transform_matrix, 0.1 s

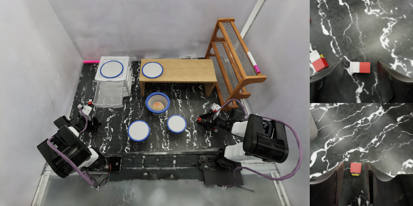R 241 -236 39, 52 80 -30, 84 -55 1, 37. L 236 377 32, 78 -33 -53, -39 -92 -1, 55. Camera -122 11 846, 51 2 -86, 0 -100 -2
right matrix: 0.161 0.837 0.523 0.241 0.257 -0.547 0.796 -0.236 0.953 0.006 -0.303 0.039; gripper: 0.037
left matrix: 0.486 -0.395 0.780 0.236 -0.217 -0.919 -0.330 0.377 0.847 -0.009 -0.532 0.032; gripper: 0.055

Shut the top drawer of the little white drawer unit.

right gripper: 0.038
left matrix: 0.485 -0.396 0.780 0.236 -0.216 -0.918 -0.332 0.377 0.847 -0.008 -0.531 0.032
